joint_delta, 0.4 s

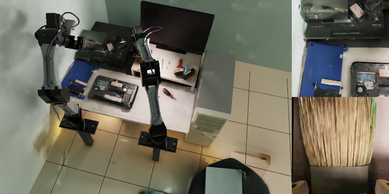R joints 25 139 131 -66 8 23, 497 -27 92, 31 0 -95, 1 -100 1, 57. L joints 15 78 112 -86 10 12, 276 275 375, 62 -2 -78, 0 -100 2, 94. Camera -473 -274 1284, 49 12 -86, 23 -97 0

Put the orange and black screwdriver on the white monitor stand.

R471326291534462379487
